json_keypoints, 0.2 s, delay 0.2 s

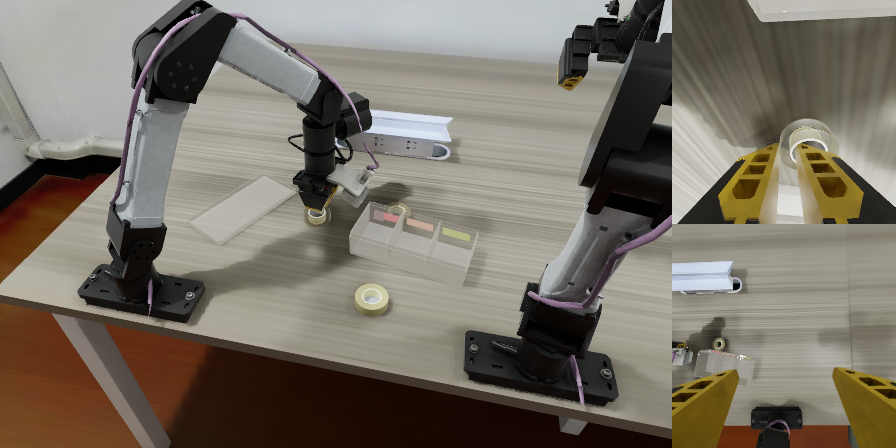R 272 -352 318, 47 1 -88, 1 -100 -1, 94. L 279 78 22, 0 1 -100, -98 19 0, 15. Camera -412 -124 608, 73 18 -66, 23 -97 -1
{"right": {"points": [216.0, -352.7, 424.2, 271.9, -294.5, 318.6, 272.6, -408.9, 317.9]}, "left": {"points": [278.5, 76.3, 141.9, 261.7, 80.8, 21.9, 295.7, 74.2, 21.9]}}

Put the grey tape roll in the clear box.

{"left": {"points": [274.5, 67.1, 171.5, 261.5, 71.1, 51.5, 287.2, 66.0, 51.4]}}
